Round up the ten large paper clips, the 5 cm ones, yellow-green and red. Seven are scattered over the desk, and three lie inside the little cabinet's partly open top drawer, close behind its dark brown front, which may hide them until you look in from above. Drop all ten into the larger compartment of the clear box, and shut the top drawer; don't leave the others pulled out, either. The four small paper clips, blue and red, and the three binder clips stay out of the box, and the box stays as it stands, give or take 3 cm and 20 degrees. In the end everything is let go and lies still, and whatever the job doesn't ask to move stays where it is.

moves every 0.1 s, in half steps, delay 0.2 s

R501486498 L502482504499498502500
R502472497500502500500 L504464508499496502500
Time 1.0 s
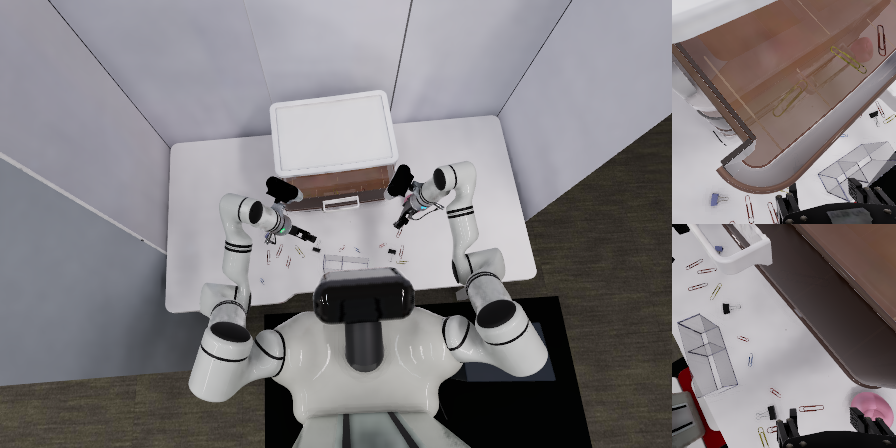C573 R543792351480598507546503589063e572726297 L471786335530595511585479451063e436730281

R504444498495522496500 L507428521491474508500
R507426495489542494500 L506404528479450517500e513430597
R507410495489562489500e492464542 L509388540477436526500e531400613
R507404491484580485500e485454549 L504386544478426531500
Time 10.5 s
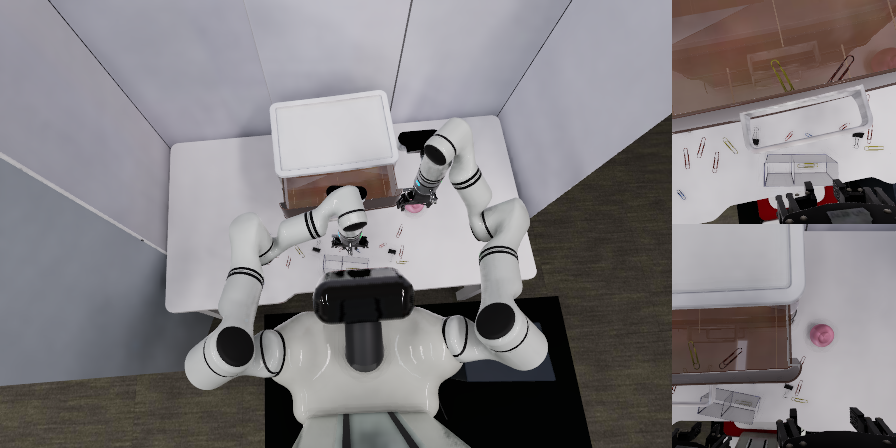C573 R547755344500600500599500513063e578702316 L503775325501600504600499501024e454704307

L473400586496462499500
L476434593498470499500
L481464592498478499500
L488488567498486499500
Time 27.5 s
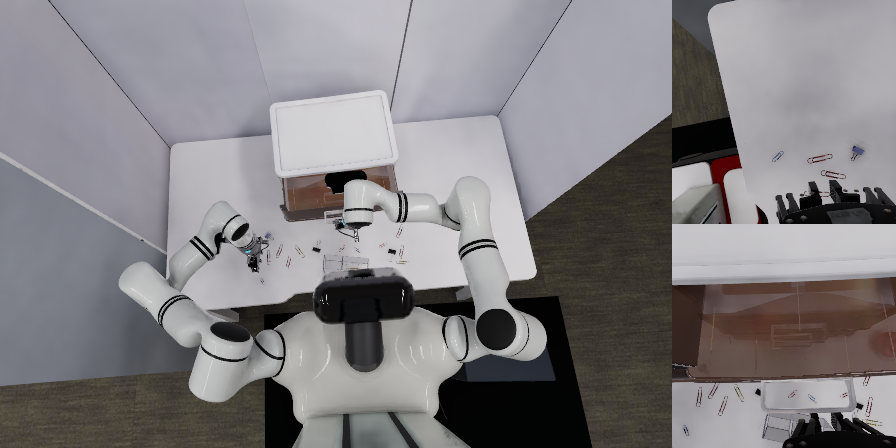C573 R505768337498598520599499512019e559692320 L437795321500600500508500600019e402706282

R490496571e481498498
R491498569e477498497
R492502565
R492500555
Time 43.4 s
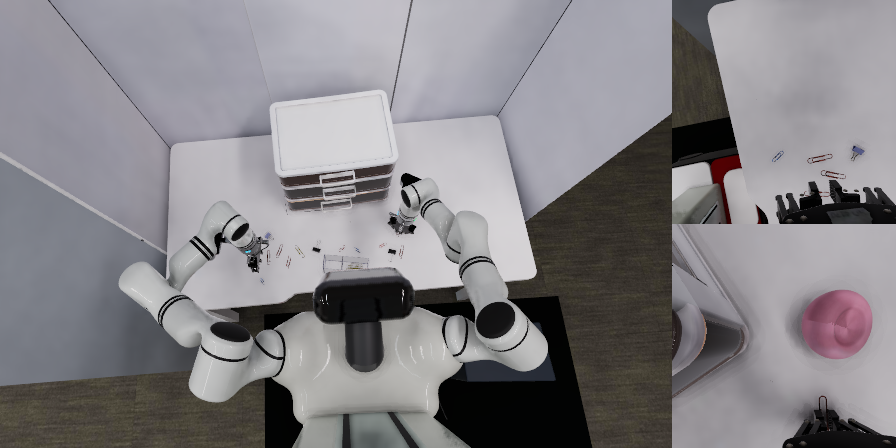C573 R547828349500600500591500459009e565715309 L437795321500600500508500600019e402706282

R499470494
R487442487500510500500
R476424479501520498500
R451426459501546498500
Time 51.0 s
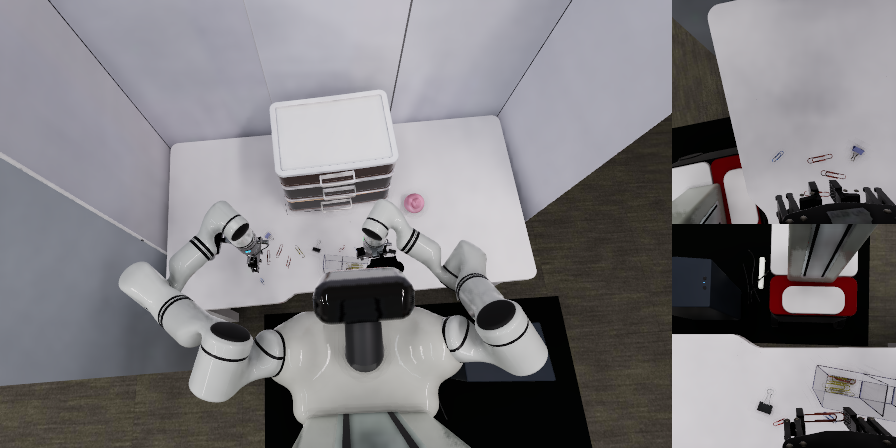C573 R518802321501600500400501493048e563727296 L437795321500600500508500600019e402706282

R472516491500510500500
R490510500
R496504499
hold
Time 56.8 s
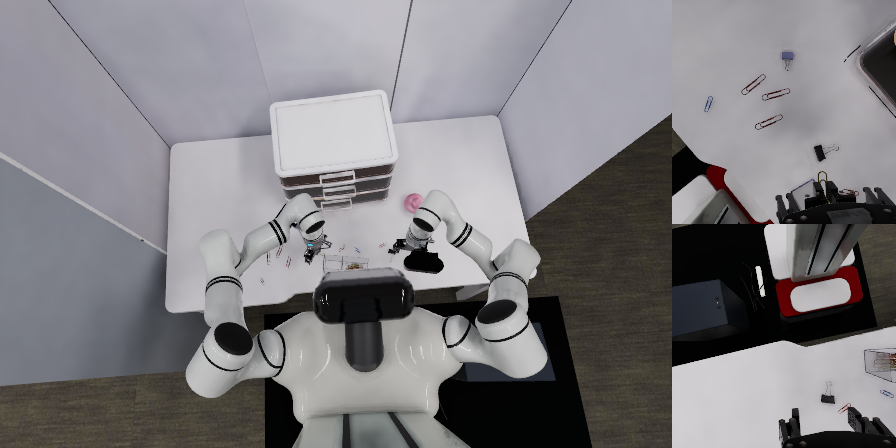C573 R548795324500600500401500512058e590722295 L482804326500600500547500588009e437714300

L598506465500462500500
L582516470500476500500
L551520484500486500500
L533518490e523488506
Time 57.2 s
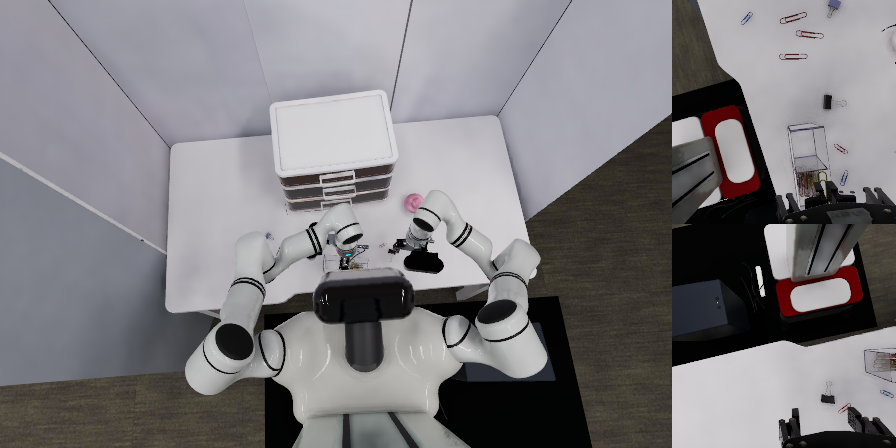C573 R548795324500600500401500512058e590722295 L503804319499600499514501599009e454717299

L511512499e507486511
L507502501
hold
hold
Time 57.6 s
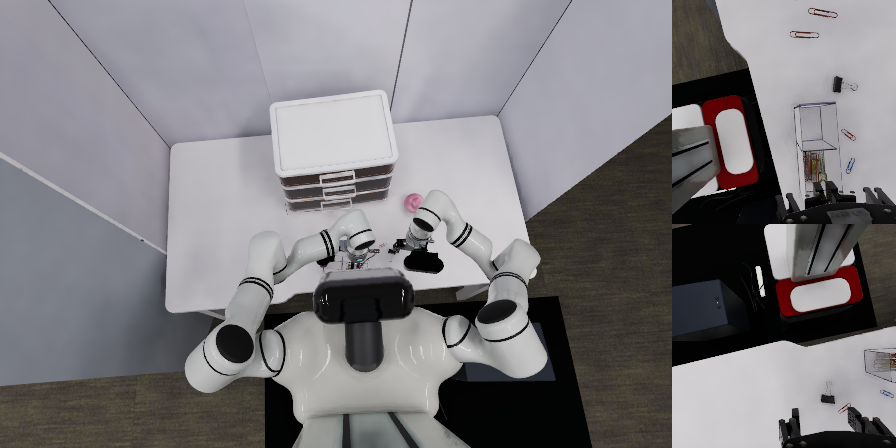C573 R548795324500600500401500512058e590722295 L508807317500600499510501599009e460716299

hold
L502498501501498498511
L502498501501498498511
L483498502500500500508
L465498506e465488516
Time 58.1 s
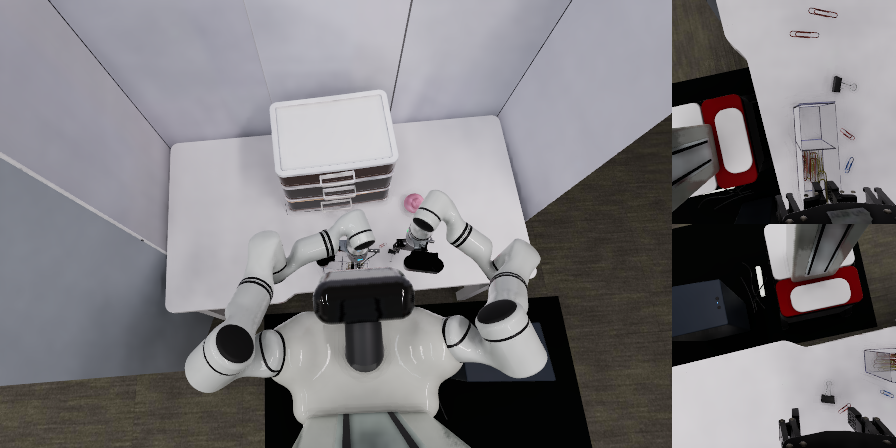C573 R548795324500600500401500512058e590722295 L509806317500600500510500600014e459716299

L428496507499476502500e432490515
L407490511500454500500
L385494511499428502500
L378500513499406502500
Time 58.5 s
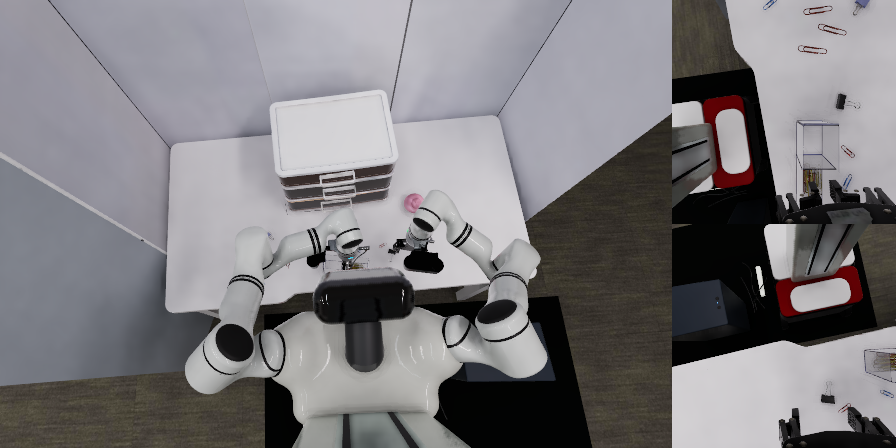C573 R548795324500600500401500512058e590722295 L500805318501600500498500600019e450715300

L381512513502398501500
L386522510502396501500
L398538507500404500500
L405550507499414502500e468538437
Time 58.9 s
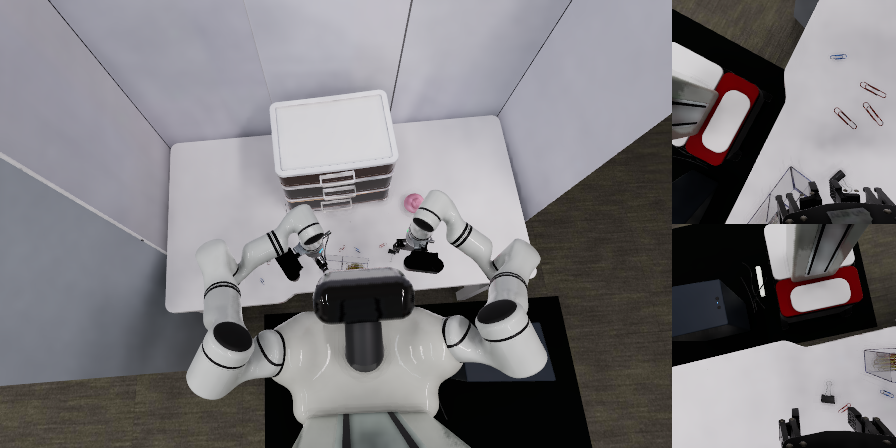C573 R548795324500600500401500512058e590722295 L476806321500600500435500576019e432719294

L425554505500436500500e486534446
L443554501498454499500
L465540503498472499500
L478528503500486500500
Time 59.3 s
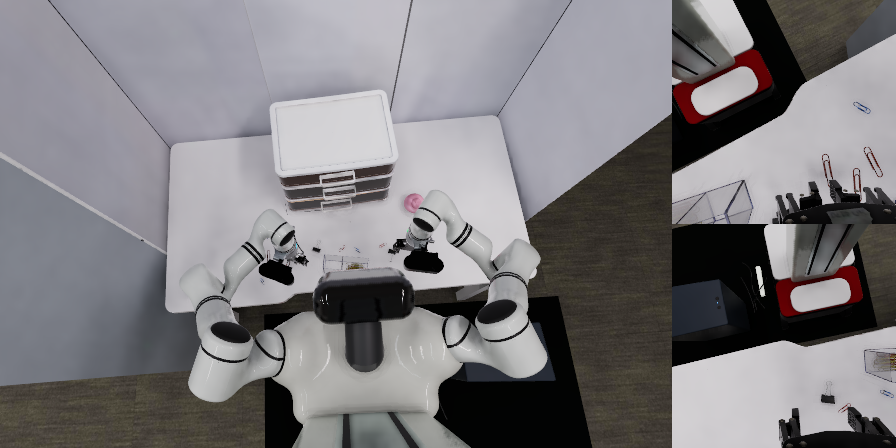C573 R548795324500600500401500512058e590722295 L459816322500600500405500530019e425725283

L494514501
L498506499
L502500501
hold
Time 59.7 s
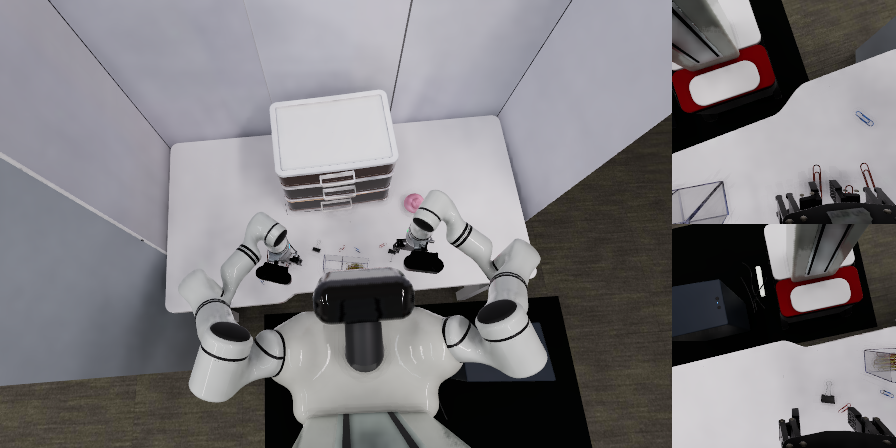C573 R548795324500600500401500512058e590722295 L455820322500600500402500521019e424726281

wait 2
L499512502
L499526504500498500500
L502532507
L505530507
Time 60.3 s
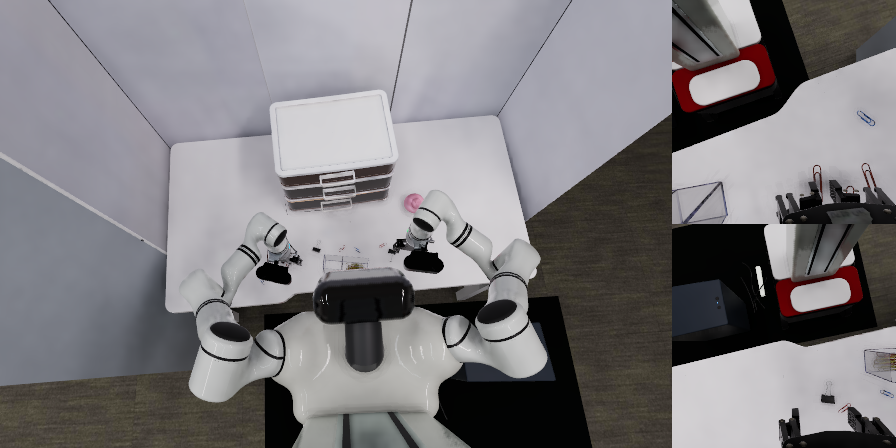C573 R548795324500600500401500512058e590722295 L454822323500600500402500520019e425726281

L505520504
L503512502
L503506502
L502504501
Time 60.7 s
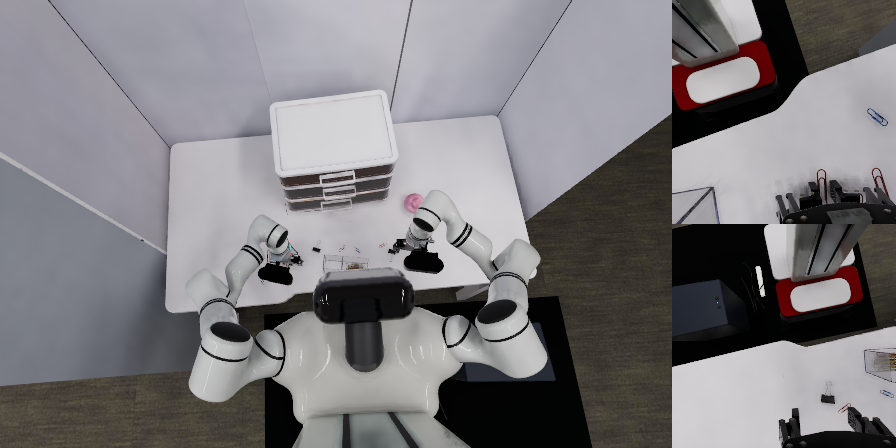C573 R548795324500600500401500512058e590722295 L454827323500600500402500520019e428727282

L502506501503500500487
L502508501503500500488
L497506500500500500493
L496504499
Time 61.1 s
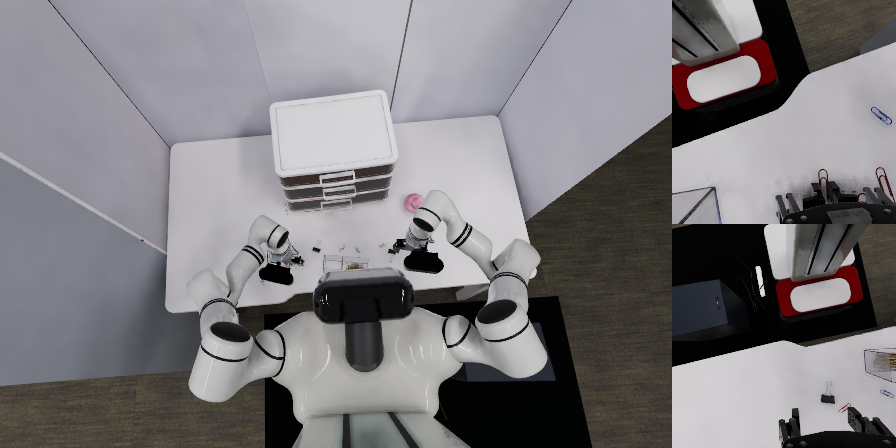C573 R548795324500600500401500512058e590722295 L455828324501600500402501520011e428727282

L496504499
L496504499
L496504499
L496504499
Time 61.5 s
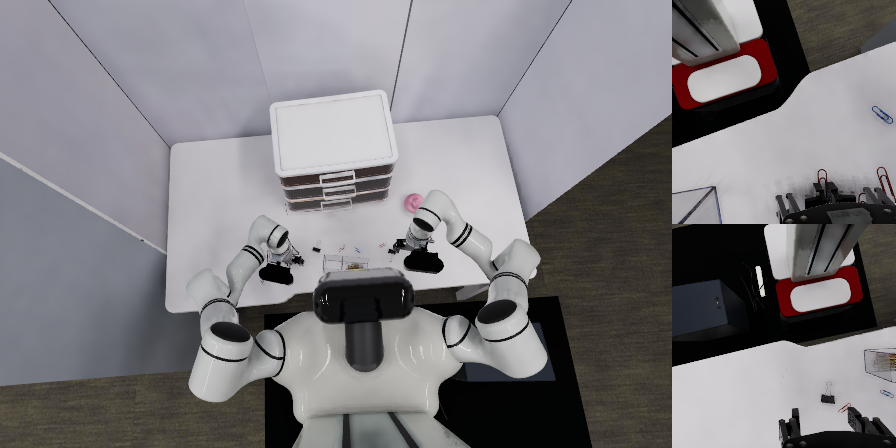C573 R548795324500600500401500512058e590722295 L455828324501600500402501520009e428727282

L496504499
L496504499
L504488498
L511470499
L541440494502514501500
L562422492502528501500
L589416491500562500500
L597418487499590502500
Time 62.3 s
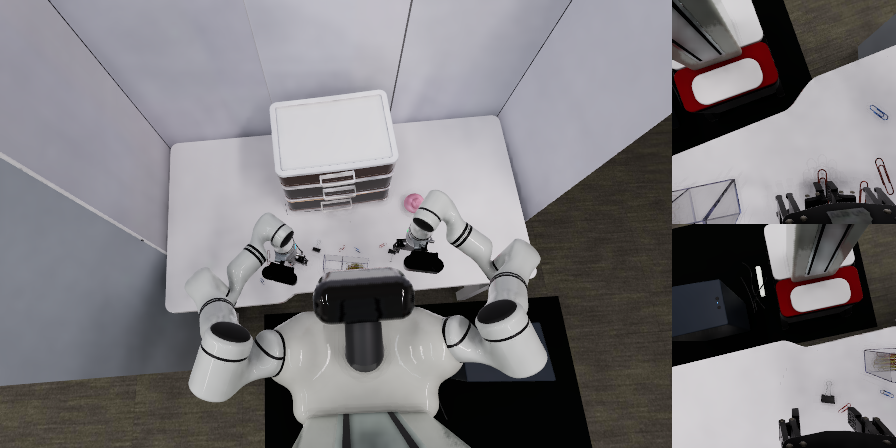C573 R548795324500600500401500512058e590722295 L461820323500600501403500526009e428726283

L608430485500604500500
L611440485500610500500
L614462485500604500500
L615480486502596501500
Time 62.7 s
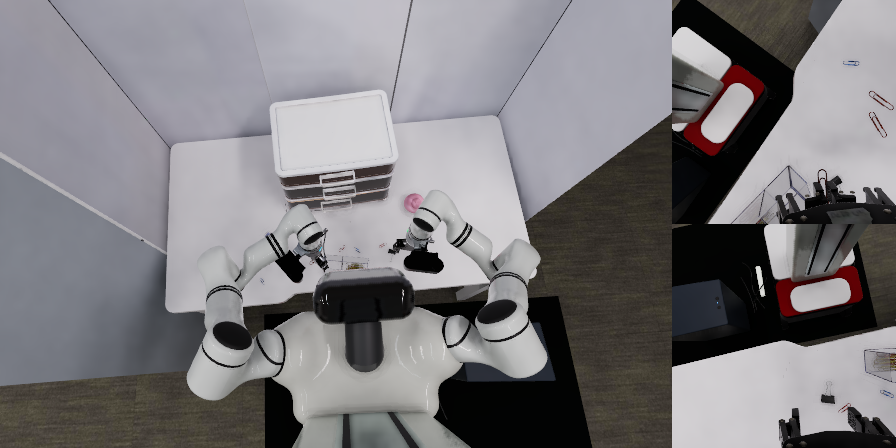C573 R548795324500600500401500512058e590722295 L481804320500600500440500580009e436721293

L602508486500572500500
L588528488500552500500
L553532491500530500500
L536524493501514498500
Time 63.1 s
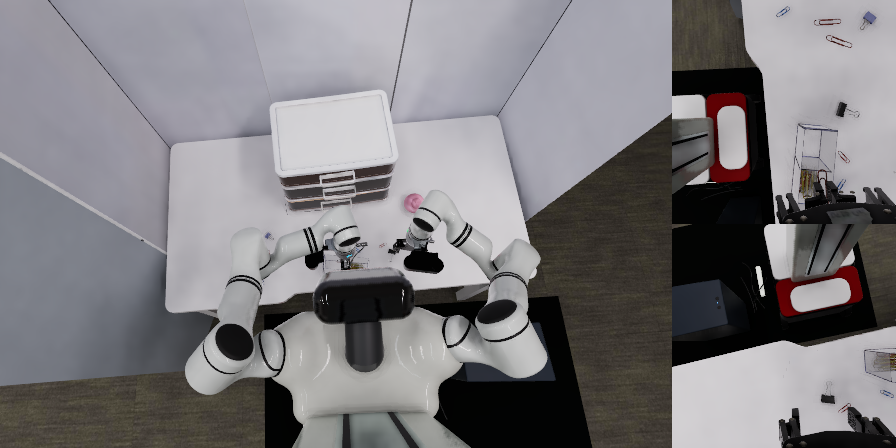C573 R548795324500600500401500512058e590722295 L502803318500600500498500600009e452715300

L512514497
L507504498e507488508
Le503488510
hold
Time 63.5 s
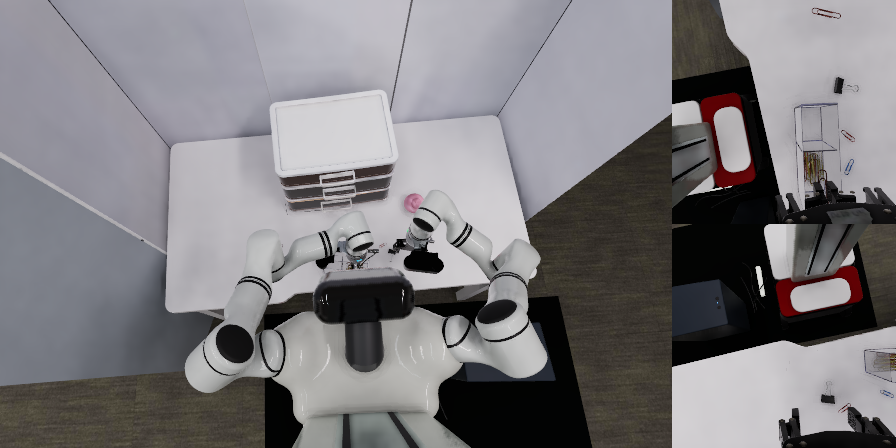C573 R548795324500600500401500512058e590722295 L508807317500600501508499600009e459715300

hold
hold
L502498501500500500511
L502498501500500500511
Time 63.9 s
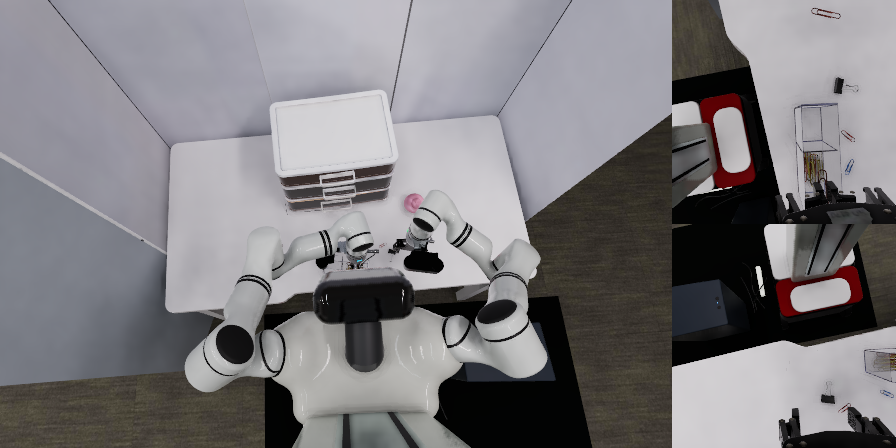C573 R548795324500600500401500512058e590722295 L508807317500600501508499600009e458714301

L483494505500500500508
L467490507e466484517
L424492516499480502500e432486515
L399490525500462500500
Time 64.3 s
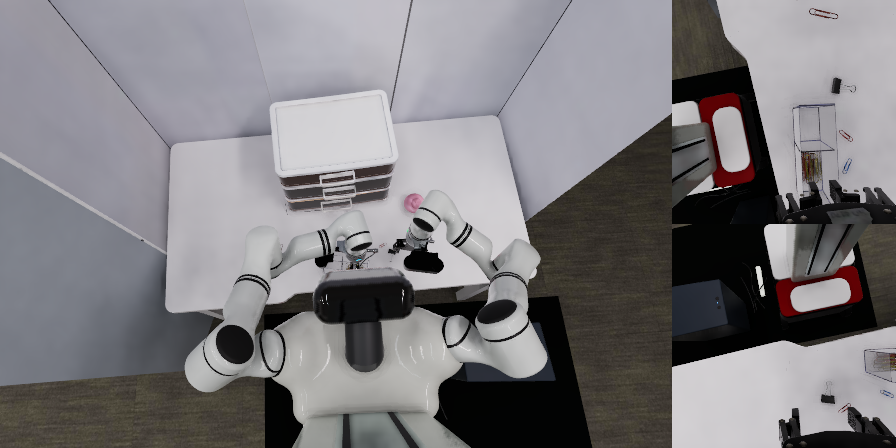C573 R548795324500600500401500512058e590722295 L507806317501600501508499600018e456713301

L375500529499436502500
L370506530499418502500
L367516530499410502500
L368524529499404502500
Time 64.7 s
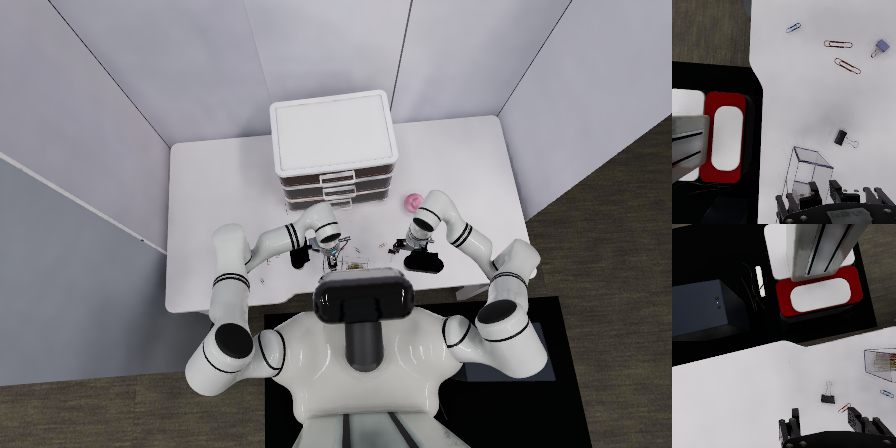C573 R548795324500600500401500512058e590722295 L487805322501600501473500596018e439713301

L378538526500410500500e442530447
L386546525500418500500e461532449
L406552516497438500500
L425550515499458502500
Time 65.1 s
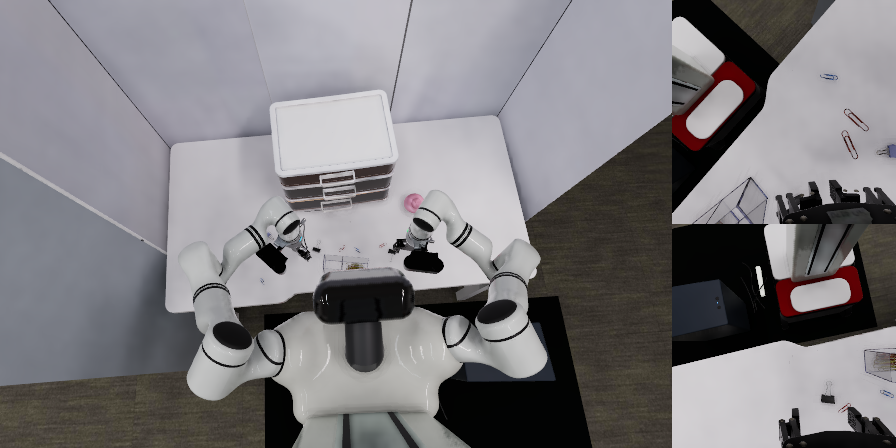C573 R548795324500600500401500512058e590722295 L461810329500600501419500559018e425716293

L454538510500476500500
L475528503500488500500
L492514501
L498506499
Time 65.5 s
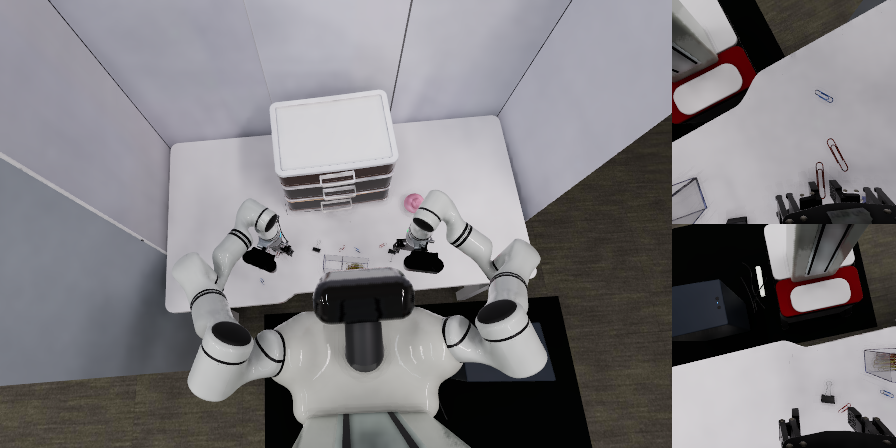C573 R548795324500600500401500512058e590722295 L448819331499600500406499535018e422719289

hold
hold
hold
L502512501
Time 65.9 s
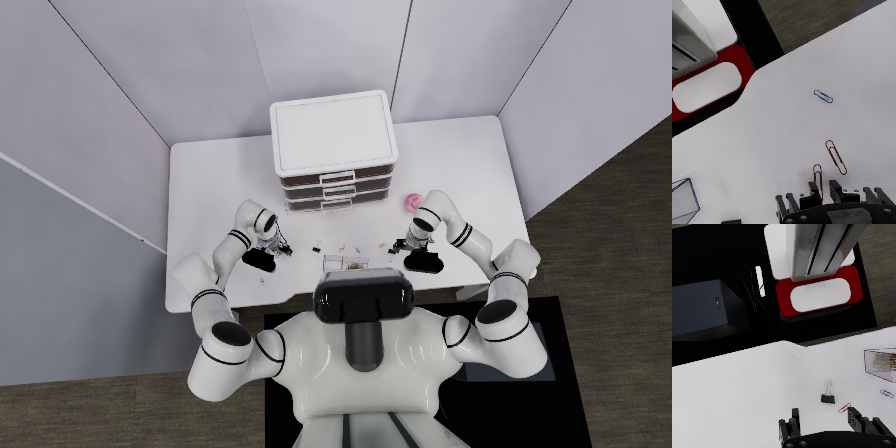C573 R548795324500600500401500512058e590722295 L447820332499600500406499534018e423720289

L502524504500498497500
L503530505
L505530507
L505520504
L505510504
